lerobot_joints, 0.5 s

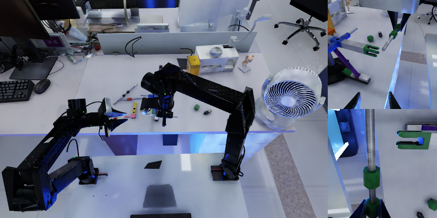R joints 54 101 96 -82 2 -28, 204 -36 169, 3 1 -100, 99 -13 3, 13. L joints 2 54 27 -23 69 50, 201 141 169, 23 -93 -27, -97 -24 0, 28. Camera -195 -25 835, 54 0 -84, -3 -100 -1
{"right_j1.pos": 54.3, "right_j2.pos": 101.5, "right_j3.pos": 96.4, "right_j4.pos": -81.8, "right_j5.pos": 2.0, "right_j6.pos": -28.2, "right_grip.pos": 14, "left_j1.pos": 1.7, "left_j2.pos": 53.9, "left_j3.pos": 27.4, "left_j4.pos": -22.8, "left_j5.pos": 68.9, "left_j6.pos": 50.1, "left_grip.pos": 32}

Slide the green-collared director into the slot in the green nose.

{"right_j1.pos": 55.7, "right_j2.pos": 109.4, "right_j3.pos": 98.9, "right_j4.pos": -75.3, "right_j5.pos": 2.6, "right_j6.pos": -26.6, "right_grip.pos": 0, "left_j1.pos": 1.7, "left_j2.pos": 53.9, "left_j3.pos": 27.5, "left_j4.pos": -22.8, "left_j5.pos": 68.8, "left_j6.pos": 50.1, "left_grip.pos": 33}
